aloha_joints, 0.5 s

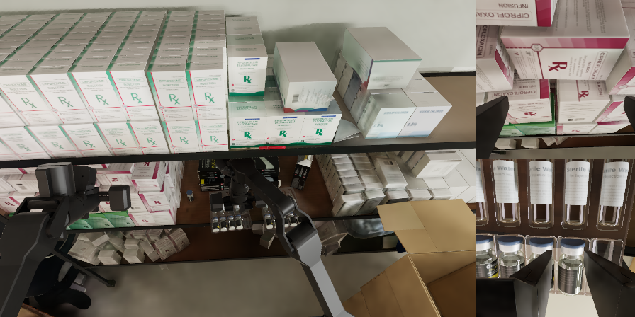R joints 31 140 130 -82 -6 26, 388 -57 64, -8 6 -99, 8 -99 -7, 23. L joints -1 70 75 -45 0 1, 351 304 289, 76 -2 -65, -3 -100 -1, 86. Camera -44 -36 853, 66 -4 -75, -6 -100 0
[-0.012, 1.219, 1.310, -0.793, 0.008, 0.018, 1.00, 0.545, 2.437, 2.266, -1.436, -0.098, 0.458, 0.27]

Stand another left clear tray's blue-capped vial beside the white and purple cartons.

[-0.012, 1.219, 1.310, -0.793, 0.008, 0.018, 1.00, 0.536, 2.466, 2.305, -1.488, -0.111, 0.470, 0.27]
